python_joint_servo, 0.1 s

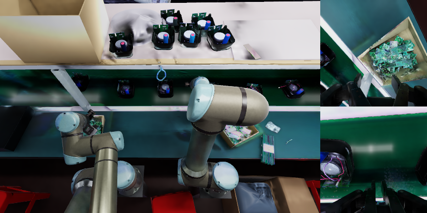R joints 83 -72 130 -186 -88 -2, 591 -158 96, 60 -3 -80, 5 100 0, 15. L joints 100 -132 147 -133 -84 -42, 265 446 199, 42 20 -89, -77 60 -23, 67. Camera -126 37 1038, 50 2 -86, 2 -100 -2
right.servo_j([1.445, -1.255, 2.270, -3.241, -1.535, -0.042])
right.gripper.move(0.015)
left.servo_j([1.751, -2.312, 2.574, -2.315, -1.461, -0.731])
left.gripper.move(0.067)

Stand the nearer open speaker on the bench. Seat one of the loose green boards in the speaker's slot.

right.servo_j([1.407, -1.264, 2.284, -3.243, -1.517, -0.066])
right.gripper.move(0.016)
left.servo_j([1.780, -2.287, 2.586, -2.337, -1.461, -0.745])
left.gripper.move(0.066)
